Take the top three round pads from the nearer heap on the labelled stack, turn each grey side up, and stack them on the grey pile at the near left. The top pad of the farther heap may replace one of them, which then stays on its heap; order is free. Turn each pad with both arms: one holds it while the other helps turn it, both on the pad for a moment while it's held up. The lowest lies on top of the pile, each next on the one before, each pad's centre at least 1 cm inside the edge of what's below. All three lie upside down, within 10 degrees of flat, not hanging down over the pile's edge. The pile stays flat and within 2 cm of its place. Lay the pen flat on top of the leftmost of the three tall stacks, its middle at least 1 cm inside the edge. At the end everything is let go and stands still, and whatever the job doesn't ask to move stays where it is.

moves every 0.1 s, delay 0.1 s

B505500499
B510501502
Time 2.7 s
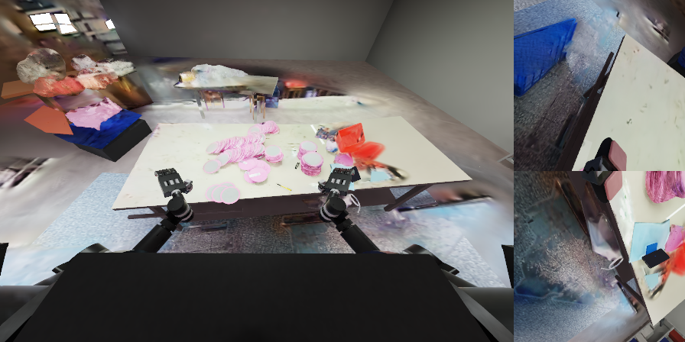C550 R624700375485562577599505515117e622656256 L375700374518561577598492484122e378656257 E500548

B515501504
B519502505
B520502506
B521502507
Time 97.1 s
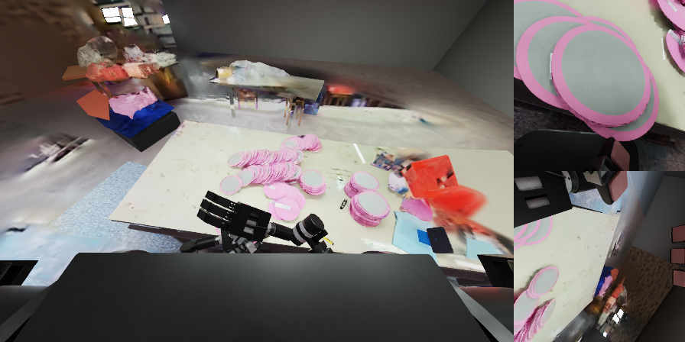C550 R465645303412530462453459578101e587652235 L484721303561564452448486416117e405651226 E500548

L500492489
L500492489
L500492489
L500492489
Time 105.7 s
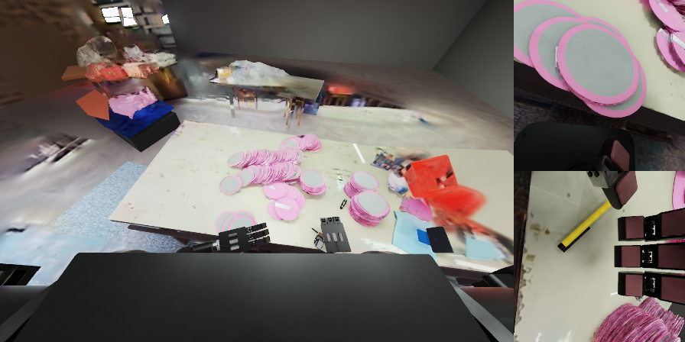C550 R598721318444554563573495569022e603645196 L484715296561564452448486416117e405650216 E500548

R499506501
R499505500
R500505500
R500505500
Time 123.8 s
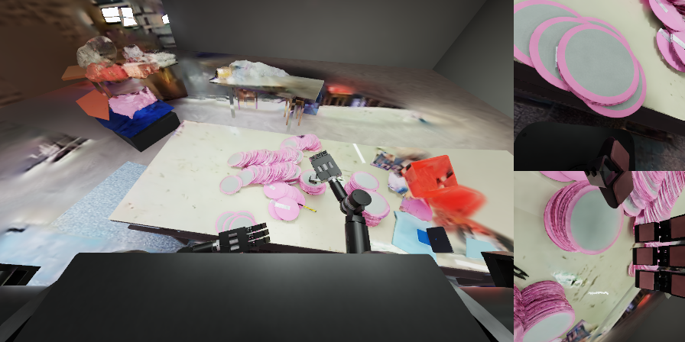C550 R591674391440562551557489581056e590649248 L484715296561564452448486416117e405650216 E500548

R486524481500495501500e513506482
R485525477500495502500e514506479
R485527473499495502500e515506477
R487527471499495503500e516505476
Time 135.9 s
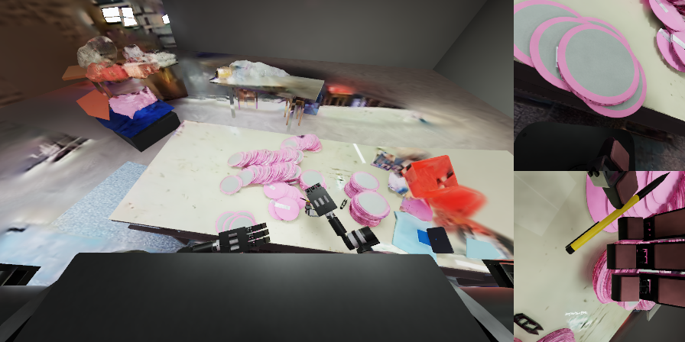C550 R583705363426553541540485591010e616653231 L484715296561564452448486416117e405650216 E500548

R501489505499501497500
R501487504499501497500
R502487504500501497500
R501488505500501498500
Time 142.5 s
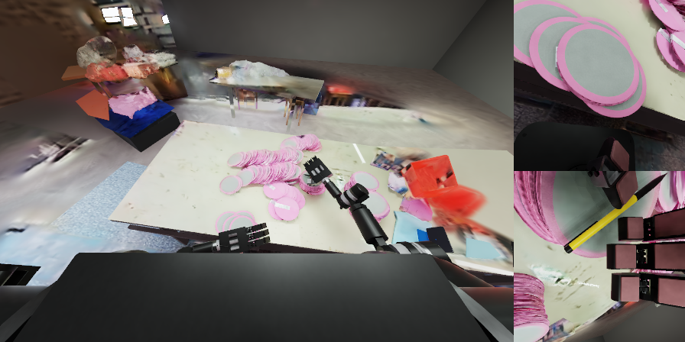C550 R598697407449575542545481588010e621645269 L484715296560564452448486416117e405650216 E500548

R500503500
R500502500
R500502500
R499502500
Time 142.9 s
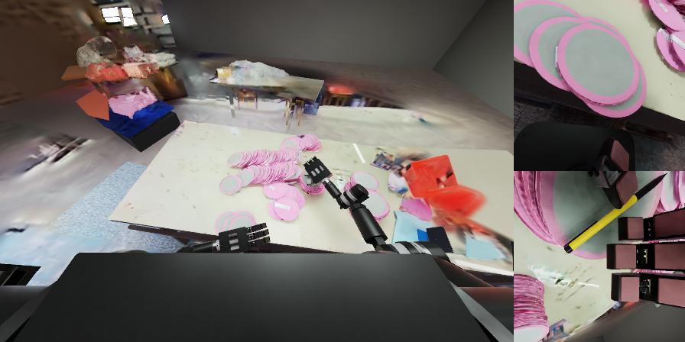C550 R598698407449575542545481588010e620645269 L484715296560564452448486416117e405650216 E500548

R499503500
R500503500
hold
hold
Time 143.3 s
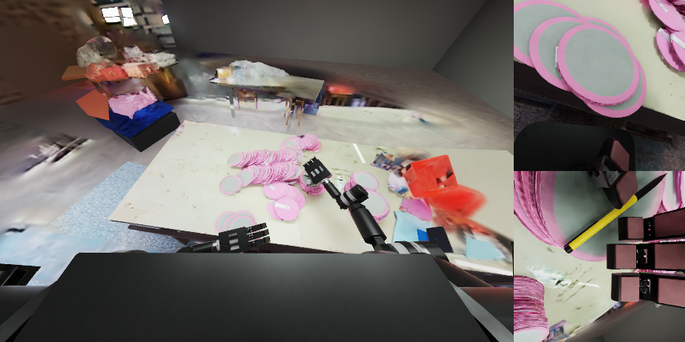C550 R598699407449575542545481588010e620645269 L484715296560564452448486416117e405650216 E500548

hold
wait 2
R500500500500500499523
R500500500500500499523
R500500500500500500506
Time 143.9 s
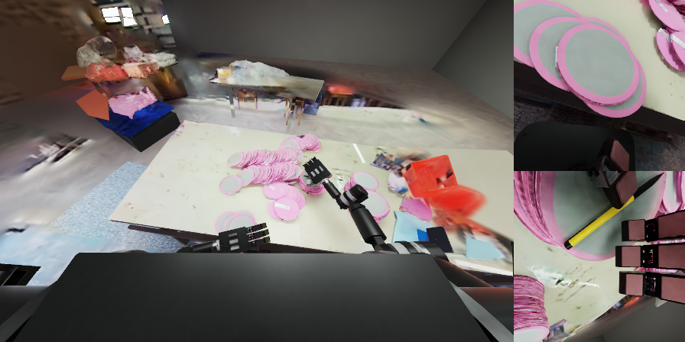C550 R598699407449575542545481587030e620645269 L484715296560564452448486416117e405650216 E500548

hold
hold
hold
R500494500
R500488500
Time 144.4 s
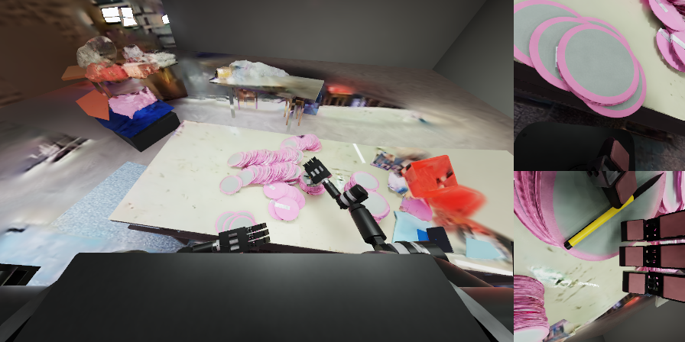C550 R598698407449575542545481587033e620645269 L484715296560564452448486416117e405650216 E500548

R500490500
R499490498
R498488496
R498488495
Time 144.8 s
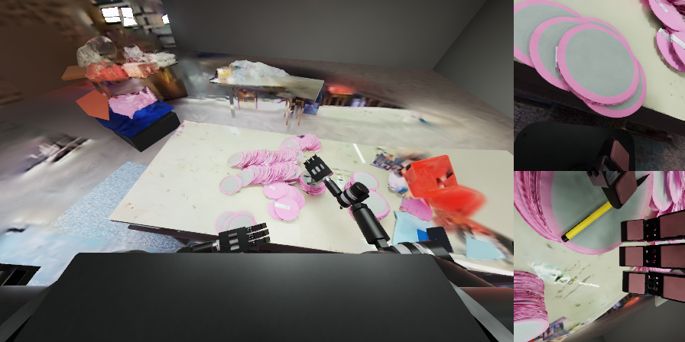C550 R598693407449575542545482587033e624645268 L484715296561564452448486416117e405650216 E500548

R499488495
R498488495
R499487496
R499487496
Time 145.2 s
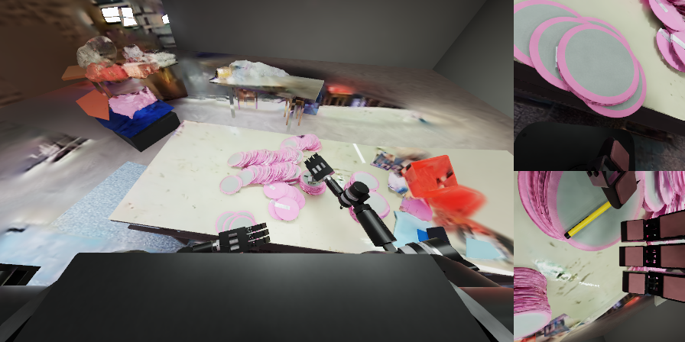C550 R596687404448575542545482587033e632644266 L484715296561564452448486416117e405650216 E500548

R498489496
R500494498
hold
hold
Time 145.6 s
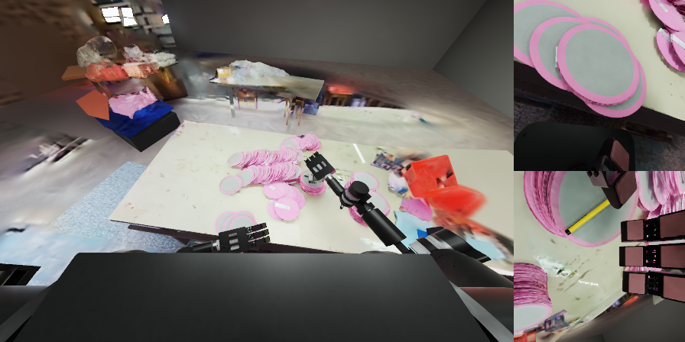C550 R596684403449575542545481587033e639642268 L484715296560564452448486416117e405650216 E500548

hold
R502506501
R503511502
R502513500e474510492
R501510501e481506496
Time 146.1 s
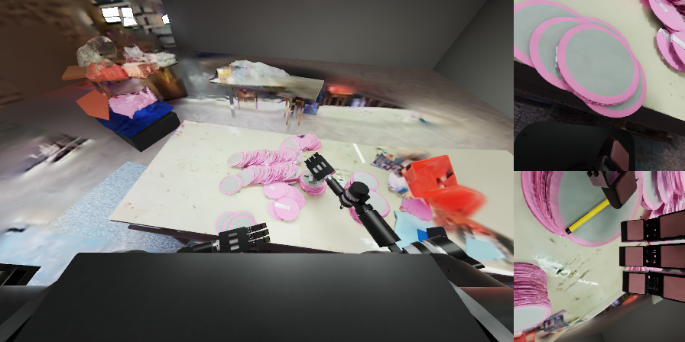C550 R597687404450575542544480588033e633644266 L484715296561564452448486416117e405650216 E500548

R501510501
R502509501
R502508500
R501507500
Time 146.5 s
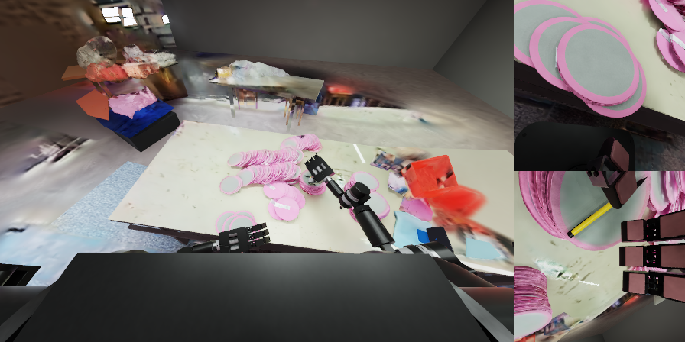C550 R598691404450575542544481587033e627646265 L484715296560564452448486416117e405650216 E500548

R501506501
R501505501
R501505501
R500503500
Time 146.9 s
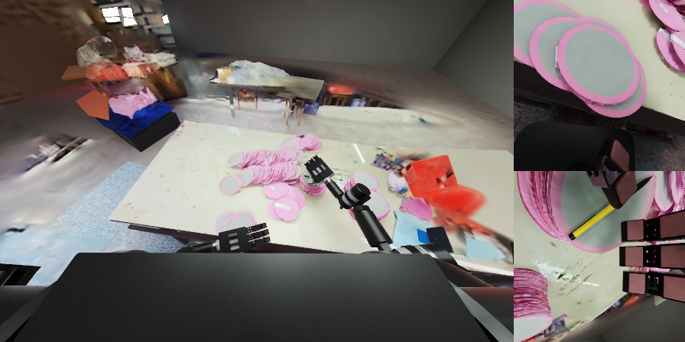C550 R599693405449575542545481587033e624646265 L484715296560564452448486416117e405650216 E500548

R500503500
R500504500
R500504499
R500504499
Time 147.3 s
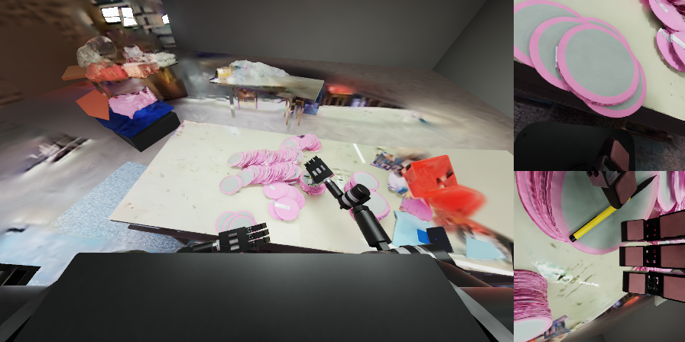C550 R599695405449575542545481587033e623646266 L484715296560564452448486416117e405650216 E500548

R500503500
R499503500
R499503500
R500503500
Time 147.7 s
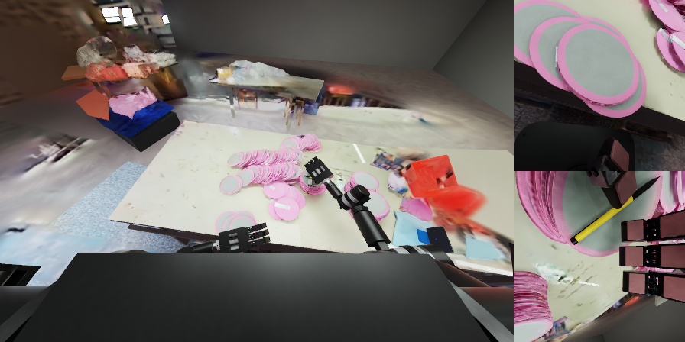C550 R599696405449575542545481587033e622646266 L484715296560564452448486416117e405650216 E500548

R500502500
R500502500
R500503500
R500503500
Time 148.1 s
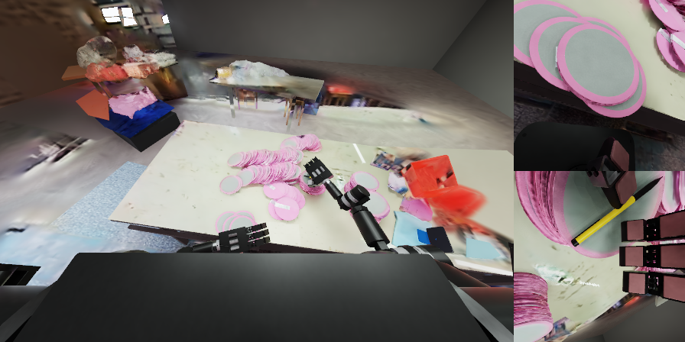C550 R599697405449575542545481587033e621646266 L484715296560564452448486416117e405650216 E500548

R500502500
R500502500
R499502500
R499502500
